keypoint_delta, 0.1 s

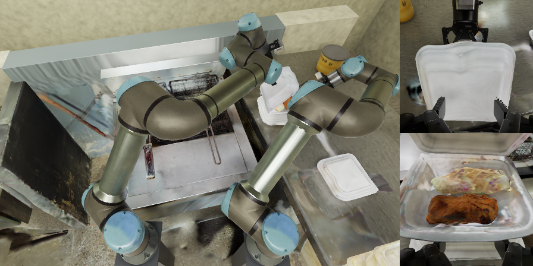R 489 882 806, -70 71 -5, -7 0 100, 69. L 316 714 789, 50 87 2, 5 0 -100, 69. Camera 982, -1 82 57, 100 1 0

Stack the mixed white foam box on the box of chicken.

R500500500500499496500500505 L502498501500500495500500504
